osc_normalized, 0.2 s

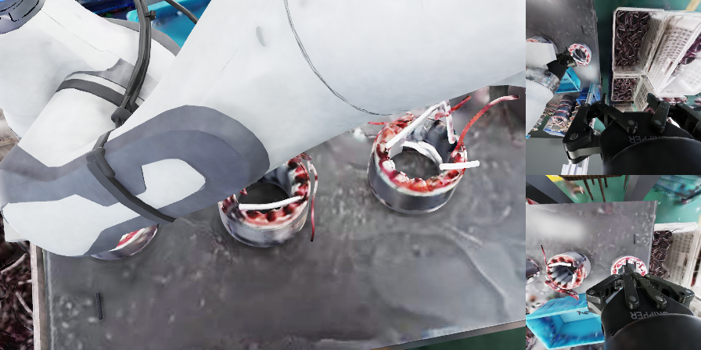R 356 116 139, -4 1 -100, 11 99 0, 3. L 348 353 394, 47 0 -88, 2 100 1, 88. Camera -1 4 856, 44 -8 -89, -25 -97 -3

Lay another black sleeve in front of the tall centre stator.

[-0.072, 0.057, -0.063, 0.002, 0.005, 0.010, 1.00, 0.000, 0.000, 0.000, 0.000, 0.000, 0.000, -1.00]
